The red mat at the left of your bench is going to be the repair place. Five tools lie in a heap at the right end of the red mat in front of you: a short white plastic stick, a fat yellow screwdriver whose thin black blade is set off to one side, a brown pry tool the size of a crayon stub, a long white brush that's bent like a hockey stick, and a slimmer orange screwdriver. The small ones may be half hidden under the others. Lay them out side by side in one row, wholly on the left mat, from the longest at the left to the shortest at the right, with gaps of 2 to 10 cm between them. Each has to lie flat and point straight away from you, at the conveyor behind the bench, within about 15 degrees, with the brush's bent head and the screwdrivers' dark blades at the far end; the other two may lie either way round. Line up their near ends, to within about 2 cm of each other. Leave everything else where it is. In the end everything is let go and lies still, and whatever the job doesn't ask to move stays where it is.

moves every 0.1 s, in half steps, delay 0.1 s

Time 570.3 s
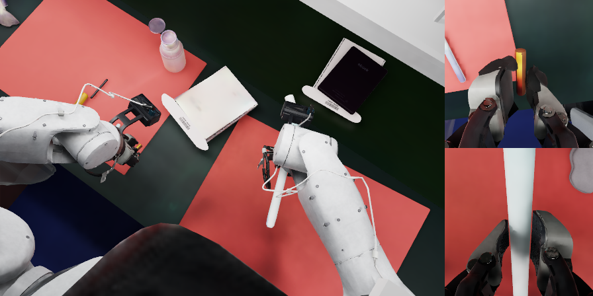C576 R539745299502599514596502473021e566675218 L447742304515598513573498432009e373639288

R488546514491516474490e435486550 L448562511497478502492
R494538505492512479490e446488538 L472562506500490503492
R505526504495508484490 L494548499
R500518503497504490490 L496534498
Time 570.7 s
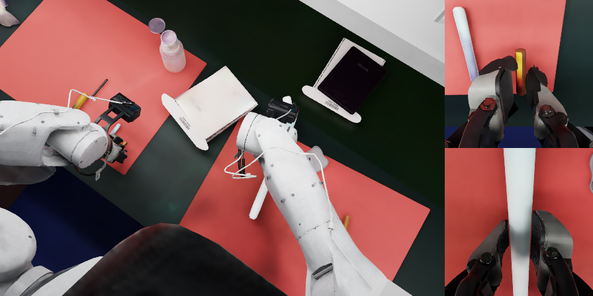C576 R537755302520598507591484462021e552674228 L438755306511598515582499443009e373640287

R498508501498502494490 L498516501
L500506500
hold
hold
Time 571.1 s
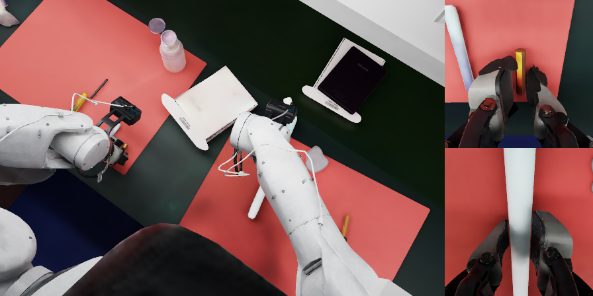C576 R537756301523597506590481462021e549674230 L438757306511598515582499443009e374642288

hold
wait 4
R500500500500500500519 L498500501500500500524
R500500500500500500519 L498500501500500500524
R500500500500500500515 L500500500500500500519
